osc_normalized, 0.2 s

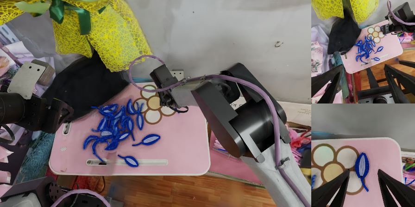R 429 63 322, 47 5 -88, 14 -99 2, 61. L 206 314 628, 47 -10 -88, -19 -98 1, 89. Camera 61 -2 1030, 41 17 -89, 19 -98 -10

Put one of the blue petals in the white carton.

[-0.002, -0.002, -0.001, 0.000, 0.000, 0.000, -0.39, 0.000, 0.000, 0.000, 0.000, 0.000, 0.000, -0.99]
